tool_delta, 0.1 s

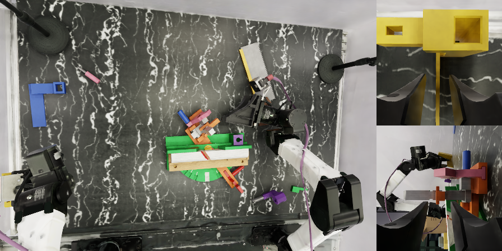R 241 639 -18, -97 1 23, 1 100 1, 32. L -323 682 -209, -76 63 -17, -6 19 98, 31. Camera 723, 18 98 -7, 98 -18 0

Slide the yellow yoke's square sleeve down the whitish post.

R500500500500500500501 L497502512499499501500
